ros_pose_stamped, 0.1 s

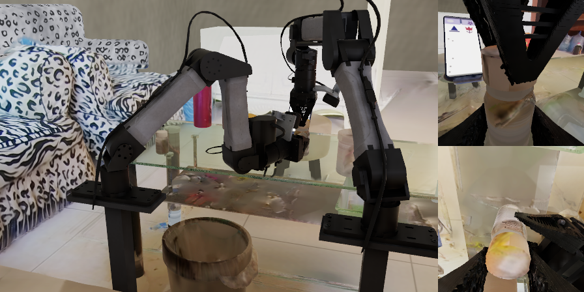R 403 -82 102, 1 0 -100, -100 -1 -1, 39. L 397 -80 45, 91 -41 -1, -41 -91 1, 42. Camera -756 -209 412, 90 29 -32, 31 -95 0
right_pose: {position: {x: 0.4035, y: -0.0821, z: 0.1019}, orientation: {x: -0.710, y: 0.704, z: -0.002, w: 0.003}}
right_gripper: {position: 0.0394}
left_pose: {position: {x: 0.3972, y: -0.0797, z: 0.0451}, orientation: {x: 0.694, y: -0.148, z: 0.688, w: 0.150}}
left_gripper: {position: 0.0424}

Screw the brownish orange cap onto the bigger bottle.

right_pose: {position: {x: 0.3964, y: -0.0889, z: 0.0789}, orientation: {x: -0.690, y: 0.723, z: 0.012, w: -0.039}}
right_gripper: {position: 0.0000}
left_pose: {position: {x: 0.3969, y: -0.0788, z: 0.0376}, orientation: {x: 0.702, y: -0.154, z: 0.680, w: 0.144}}
left_gripper: {position: 0.0000}
